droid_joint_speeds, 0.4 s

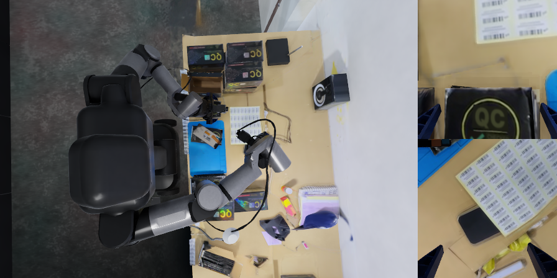R joints -96 -11 70 -23 86 -80 -19, 488 15 177, -4 16 -99, 64 76 10, 85. L joints -10 47 -41 -122 -174 -78 -138, 333 232 28, 48 9 -87, -9 -98 -16, 100. Camera 280 -13 1174, 0 7 -100, 100 -8 0

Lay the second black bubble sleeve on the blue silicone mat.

[0.00, 0.00, 0.00, 0.00, 0.00, 0.00, 0.00, 0.16, 0.04, 0.10, 0.06, -0.05, 0.18, 0.18, 0.05, 0.01]
